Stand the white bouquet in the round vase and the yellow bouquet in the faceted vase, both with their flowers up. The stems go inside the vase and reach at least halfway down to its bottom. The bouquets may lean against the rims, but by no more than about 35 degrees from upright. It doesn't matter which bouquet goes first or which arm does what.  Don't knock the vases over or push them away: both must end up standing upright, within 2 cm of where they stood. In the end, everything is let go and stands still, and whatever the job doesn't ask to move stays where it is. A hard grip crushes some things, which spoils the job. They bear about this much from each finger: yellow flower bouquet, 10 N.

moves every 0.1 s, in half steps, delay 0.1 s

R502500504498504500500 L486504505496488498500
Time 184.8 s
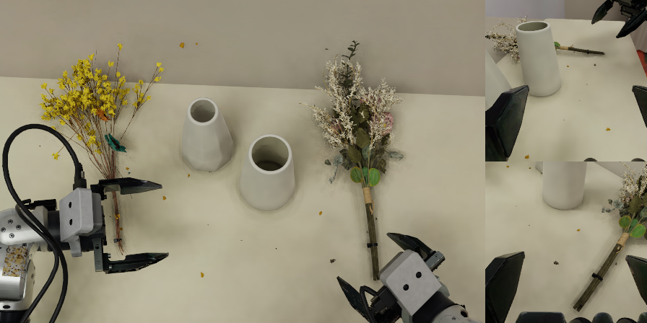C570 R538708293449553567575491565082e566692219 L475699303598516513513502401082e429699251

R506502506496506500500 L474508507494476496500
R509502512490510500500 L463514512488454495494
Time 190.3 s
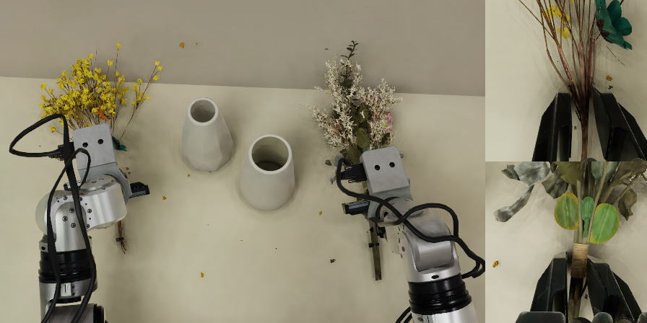C570 R544729319486587548598504521012e556690258 L452729327490586550598498522015e449698268

R500498500502500500489
hold
R498474502508500504490 L502476504510504498507
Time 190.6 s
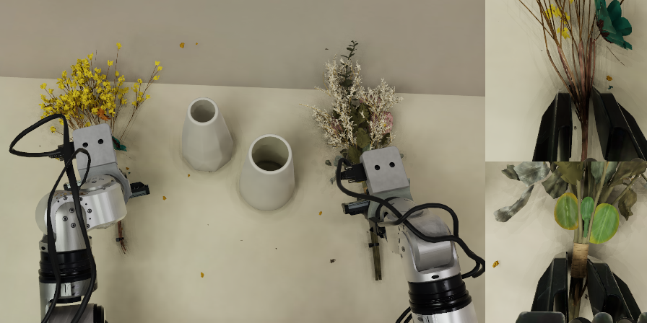C570 R544729319486587548598504521012e556690258 L452729327490586550598498522014e449698268

R496448504516498507490 L506452508518508495500
R488412511533496512490 L515418515537514488500
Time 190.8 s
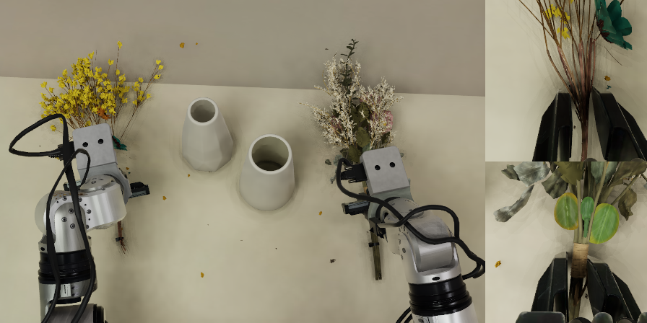C570 R543727319485585550598504522012e557690257 L452728328492585553598497520014e449698268

R483386517547494518490 L519396521549518486500
R473372521555494521490 L527380525559522483500e457500484
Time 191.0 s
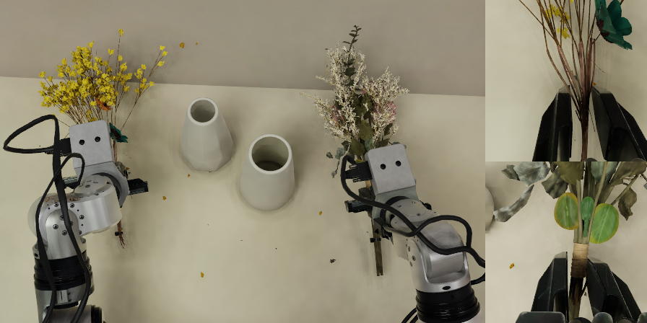C570 R543719320482580558597506523012e558690256 L454721329497579562598492516014e448699267

R471368523559494523490 L533374528561524483500e453492488
R463370526559496525490e505506488 L545374530561526483500
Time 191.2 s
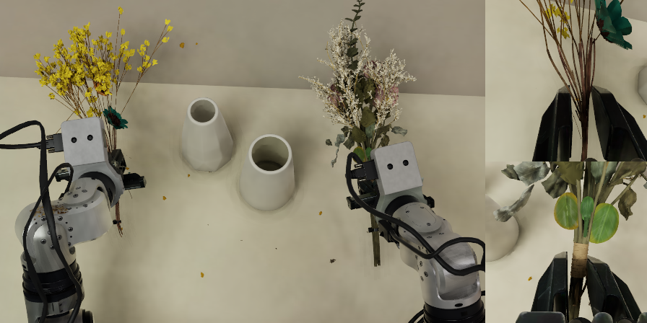C570 R540709322476568569596508526012e559691254 L455711332504567574599486508014e445699266

R459372524559496525490e500506494 L557376529561528481500
R453376524557494525490 L550376532559524483500
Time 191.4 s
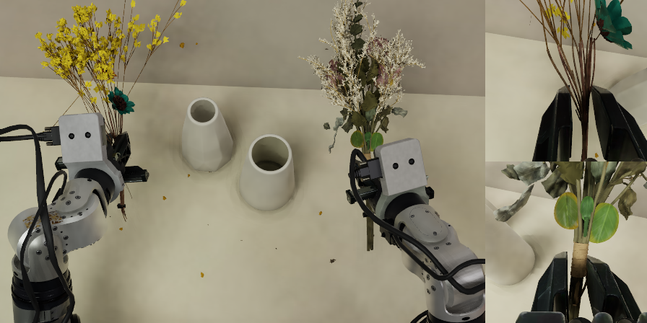C570 R537698324471554579595510529012e559692253 L460701334515552584598479496014e442698266

R451378524557496527490 L548372534561522483500
R449384524555498527490 L552374534559524483500
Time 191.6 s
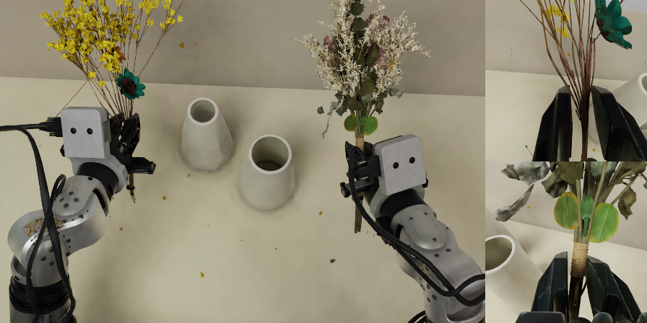C570 R533688326465538586594512533012e558693254 L465691337524536590596476484014e441697266

R449384524557500527490 L552378534559524483500
R449394524557502525490 L556386533559526483500
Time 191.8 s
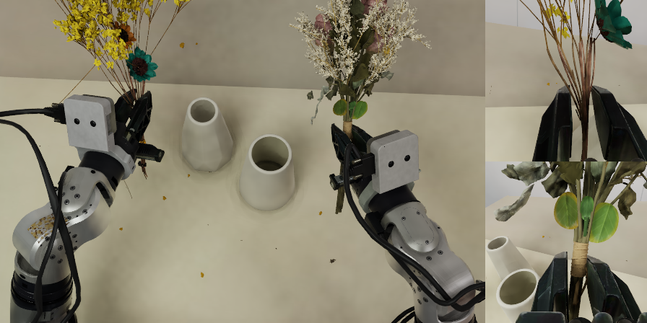C570 R528679328461520590592515536012e555694255 L471680340533518592592474472014e441695267

R441406523555502525490 L556394533559526483500
R439430519549504524490 L557418529553524483500
